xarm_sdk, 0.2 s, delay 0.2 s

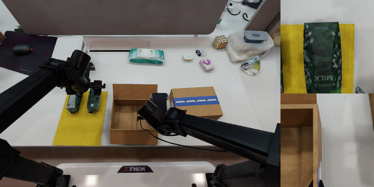R 260 -85 64, 53 -1 -85, -2 -100 0, 4. L 354 216 116, 30 0 -96, -2 -100 -1, 62. Camera 0 -4 704, 50 -1 -86, -1 -100 1
right.set_servo_cartesian([260.2, -85.2, 63.6, -179.9, -32.2, -1.4])
right.set_gripper_position(38)
left.set_servo_cartesian([353.8, 215.8, 115.9, -179.6, -17.2, -1.3])
left.set_gripper_position(602)

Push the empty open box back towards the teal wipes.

right.set_servo_cartesian([305.9, -79.9, 64.5, -180.0, -32.2, -1.2])
right.set_gripper_position(0)
left.set_servo_cartesian([353.6, 215.6, 115.7, -179.7, -17.1, -1.3])
left.set_gripper_position(611)
